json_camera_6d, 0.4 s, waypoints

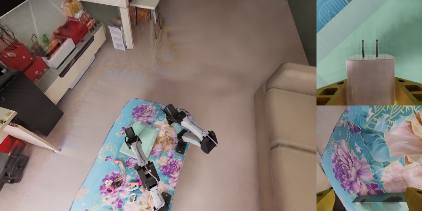R 70 84 1294, -30 0 95, 44 89 14, 73. L -189 293 1227, -15 27 95, 87 -43 26, 43. Camera 1269, 0 -54 -84
{"right": {"position": [0.070, 0.084, 1.294], "rotation": [0.848, -0.458, 0.267, 0.437, 0.889, 0.138], "gripper": 0.073}, "left": {"position": [-0.189, 0.293, 1.227], "rotation": [-0.477, -0.861, 0.174, 0.866, -0.428, 0.257], "gripper": 0.043}}

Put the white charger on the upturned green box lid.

{"right": {"position": [0.070, 0.084, 1.294], "rotation": [0.848, -0.458, 0.268, 0.437, 0.889, 0.137], "gripper": 0.074}, "left": {"position": [-0.194, 0.301, 1.241], "rotation": [-0.482, -0.861, 0.163, 0.862, -0.432, 0.266], "gripper": 0.039}}
